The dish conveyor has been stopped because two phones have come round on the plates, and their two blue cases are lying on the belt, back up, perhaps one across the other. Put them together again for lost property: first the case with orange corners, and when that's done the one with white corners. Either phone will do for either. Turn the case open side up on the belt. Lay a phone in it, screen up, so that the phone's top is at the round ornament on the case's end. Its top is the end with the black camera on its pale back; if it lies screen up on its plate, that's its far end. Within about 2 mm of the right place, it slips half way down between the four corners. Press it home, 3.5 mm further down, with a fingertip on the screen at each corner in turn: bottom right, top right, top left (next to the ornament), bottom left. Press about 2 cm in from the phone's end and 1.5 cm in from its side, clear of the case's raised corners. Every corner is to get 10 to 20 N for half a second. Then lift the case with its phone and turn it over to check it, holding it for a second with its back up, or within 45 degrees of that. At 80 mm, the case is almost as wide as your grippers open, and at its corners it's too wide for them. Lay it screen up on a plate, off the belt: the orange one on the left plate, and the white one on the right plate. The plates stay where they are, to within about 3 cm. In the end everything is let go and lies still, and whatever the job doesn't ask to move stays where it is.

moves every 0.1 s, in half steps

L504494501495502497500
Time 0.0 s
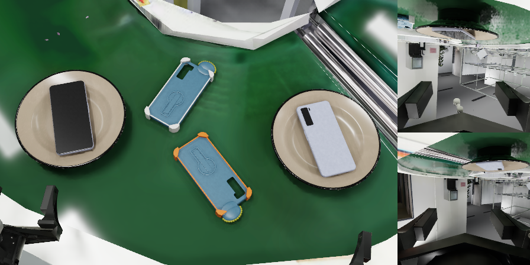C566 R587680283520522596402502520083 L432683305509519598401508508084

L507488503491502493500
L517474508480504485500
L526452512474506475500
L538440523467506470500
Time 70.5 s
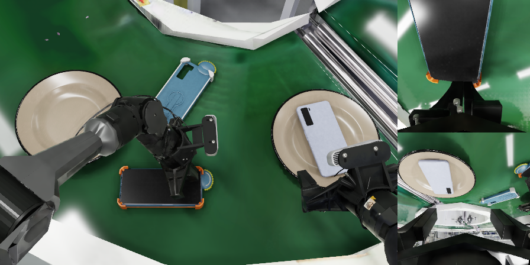C566 R561673310483574565403500474083 L505710320541590487498515599000

L428484478495504507500
L419494473493506507500
L415498472495506507500
L417498472495508507500
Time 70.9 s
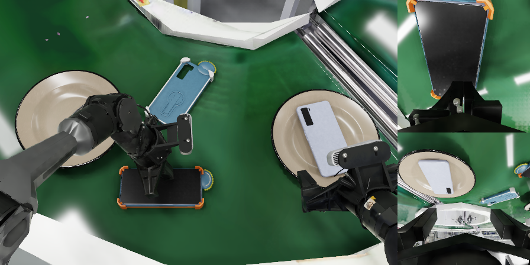C566 R561673310483574565403500474083 L491709321536592487496515599000

L415498470493508509500
L415498470493508509500
L433498469491508507500
L457506470493508505500
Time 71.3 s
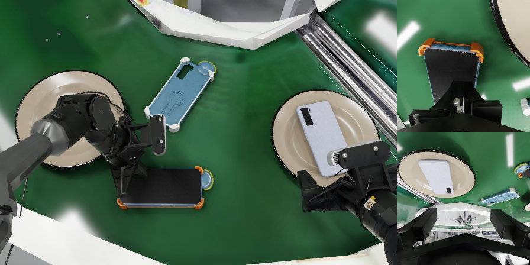C566 R561673310483574565403500474083 L479710321532594488496514599000

L475514469492506503500
L487526467492506501500
L492532473492506499500
L492532473492506499500
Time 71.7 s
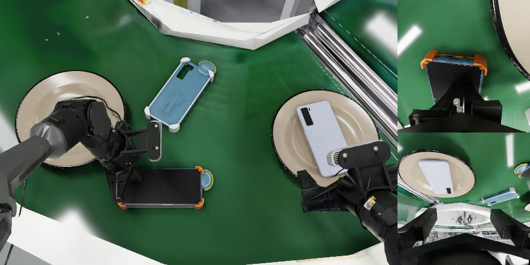C566 R561673310483574565403500474083 L477713319530594487498515599000

L493530467492504499500
L493520469492502499500
L488524461490502499500
L486528458488502502500
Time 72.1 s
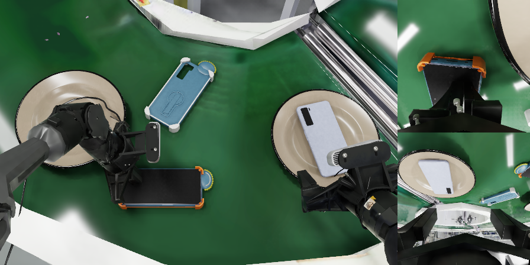C566 R561673310483574565403500474083 L477714320532594489498512599000

L485532456486504502500
L483536452484504504500
L481538450484504504500
L478542449482504505500
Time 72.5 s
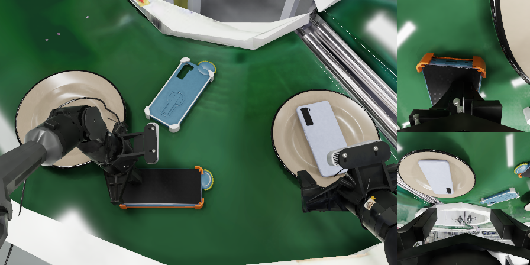C566 R561673310483574565403500474083 L477714320534594491498510599000

L478542447483504507500
L480542446481504507500
L478542447479504507500
L478542447479504509500
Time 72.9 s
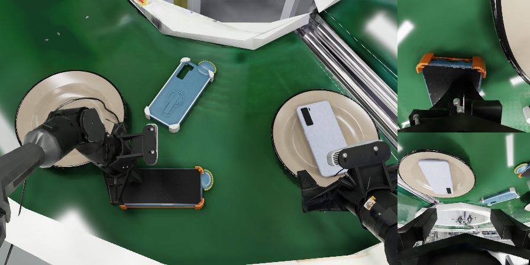C566 R561673310483574565403500474083 L477714320535593492498509600000

L480542446479504509500
L480542446479504507500
L478542447479504507500
L478542447479504509500
L480542446479504509500
L478542447479504509500
L478542447479504509500
L478542447479504509500
L478542447479504509500
L478542447479504509500
L483532452479506509500
L486522458479504509500
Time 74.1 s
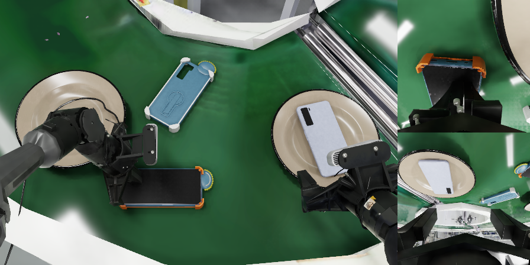C566 R561673310483574565403500474083 L477714320535593492498509600000

L493510465479504509500
L499498476481504507500
L499484476483506507500
L501468476486506504500
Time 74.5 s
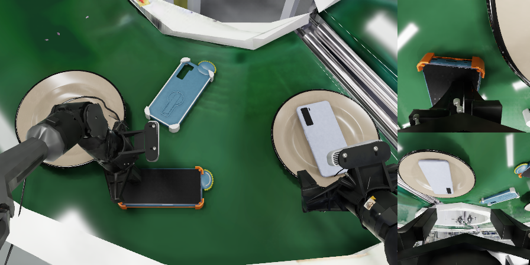C566 R561673310483574565403500474083 L476713320532594489497513599000

L521458475487504494500
L543454474490502483500
L555462474491502477500
L559472475490502475500
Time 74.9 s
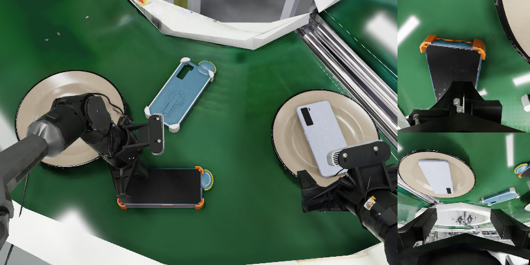C566 R561673310483574565403500474083 L481708320538592488496515599000

L553480476491502477500
L547484477493504479500
L540488480493504483500
L529492480494504487500
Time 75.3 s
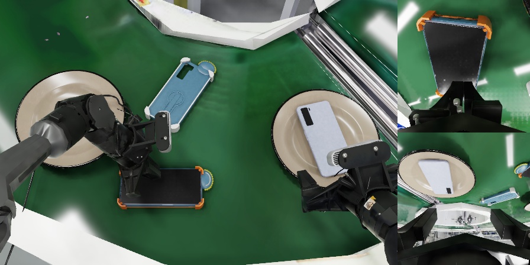C566 R561673310483574565403500474083 L487707320546588488496516599000

L523498478492504489540
L521502479493504491540
L521506477493504491540
L517508475493504493540
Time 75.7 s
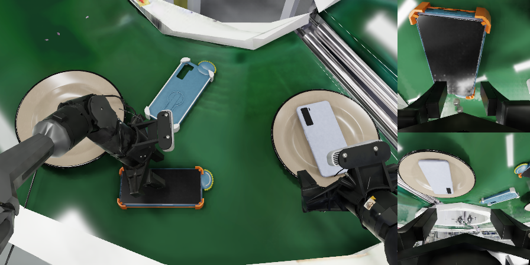C566 R561673310483574565403500474083 L489707321548587489496515599052

L514510474491506493539
L510508472491506495523
L510504472491506495507
L508500473491504495500
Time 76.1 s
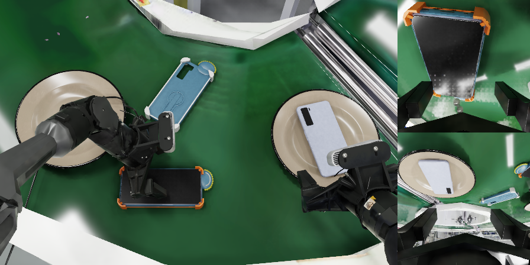C566 R561673310483574565403500474083 L489709321549587488497515599083

L508498471491504495500
L508496471491504495500
L508496471491504495500
L509494477493504495500
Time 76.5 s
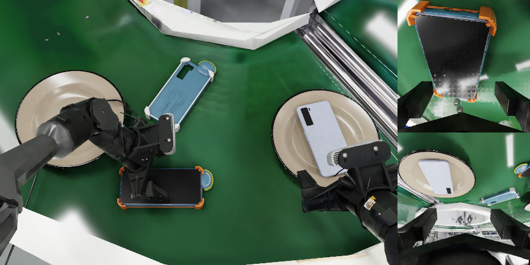C566 R561673310483574565403500474083 L490710320550586487497517598083

L505494481495504497500
L502494488
L501496492
L499498496
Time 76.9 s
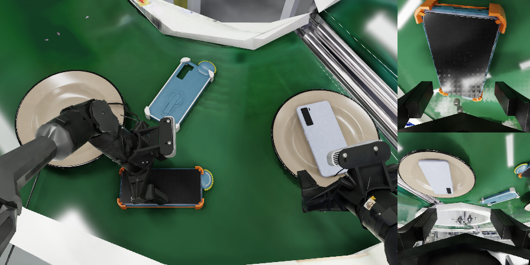C566 R561673310483574565403500474083 L490709318550585485498519598083

L500498498
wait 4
L500510500
L500520500498500502500
L498530502
L499540504498502502500
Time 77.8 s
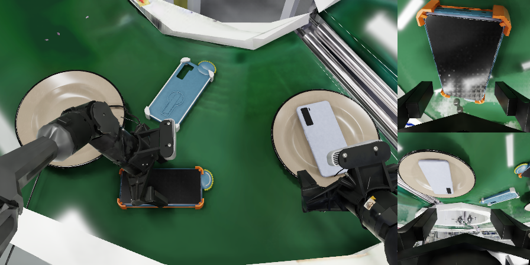C566 R561673310483574565403500474083 L490711317550585483499520598083

L498534502
L500524498
L499514492502498500500
L500508486
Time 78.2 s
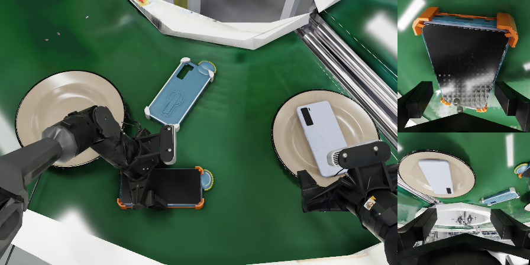C566 R561673310483574565403500474083 L490714315550585482500520598083

L499510490512498500500
L499512494522500501500
L500518498529500502500
L498520500533500501500
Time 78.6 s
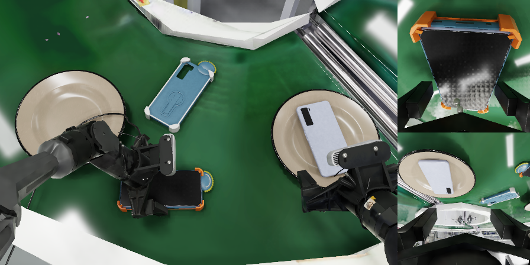C566 R561673310483574565403500474083 L490715314550586492499509600083

L498516502523500503500
L499512504514500502500
L499508504507500503500
L497506510
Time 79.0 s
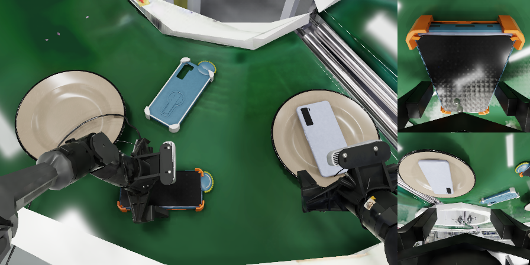C566 R561673310483574565403500474083 L490716314550586498500502600083

L498504514
L498504514
L498504514
L498504514
L498504512
L498504512
L498504512
L497504510
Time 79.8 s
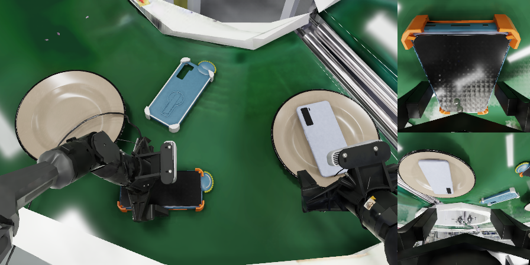C566 R561673310483574565403500474083 L490716314550587499500501600083

L497504508
L499502508
L499500506
L499500506
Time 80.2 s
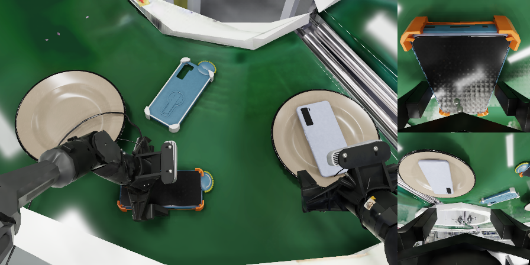C566 R561673310483574565403500474083 L490717315549587498501501600083

L499500506
L499498504
hold
L500500502500498498484
L500500502500500498484
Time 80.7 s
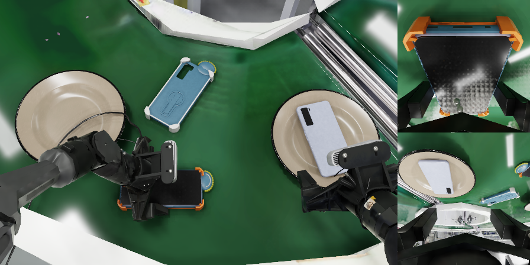C566 R561673310483574565403500474083 L490717315549587498501501600079

L500500500500500498488
L502500500500500498488
L500500500500500500488
hold
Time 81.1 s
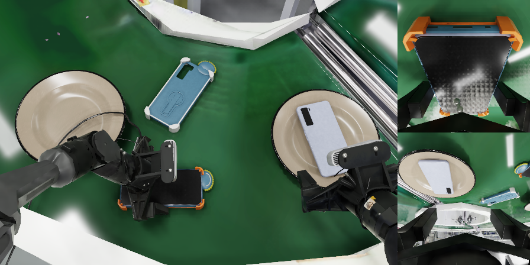C566 R561673310483574565403500474083 L490717315550587499500501600079

hold
L500484500
L500466500502500500490
L499448506512504502490
L497430510521506503490
L497436519533510505490
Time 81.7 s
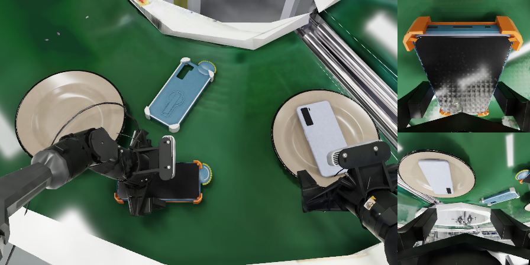C566 R561673310483574565403500474083 L489712317548588503501496600079

L497448523541512506490
L502456528548514507490
L501458534551514507490
L501456536553516506490
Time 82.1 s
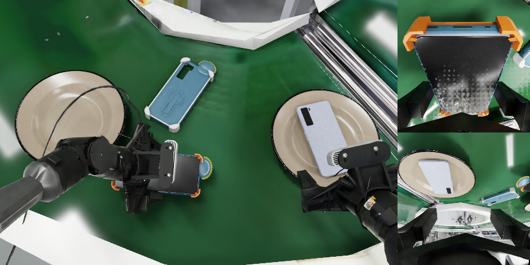C566 R561673310483574565403500474083 L489705320545587519511473596079

L503450536555516504490
L507442537559516504490
L511434537561516501490
L515426536561514499490
